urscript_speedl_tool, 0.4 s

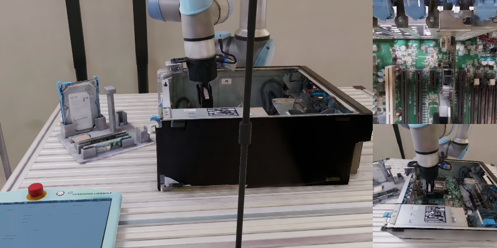R 52 372 911, 10 99 -1, -7 2 100, 15. Camera 463, 0 39 92, 100 1 0

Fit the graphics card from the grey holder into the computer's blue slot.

speedl(in_tool([0.002, 0.000, 0.011, 0.00, 0.00, 0.00]), a=5)
rq_move(255)
